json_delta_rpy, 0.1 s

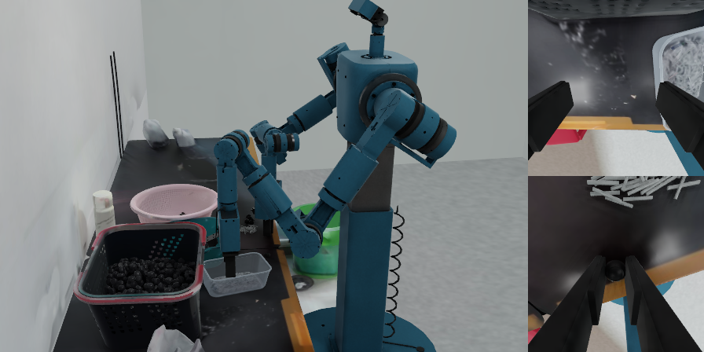R 319 -17 13, 0 0 -100, -43 -90 0, 16. L 463 425 135, -1 1 -100, 1 -100 -1, 72. Camera 513 1777 863, -9 -93 -34, -99 10 0

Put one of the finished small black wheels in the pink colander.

{"right": {"position": {"x": 0.3, "y": -0.3, "z": 6.3}, "grip": 0.00}}
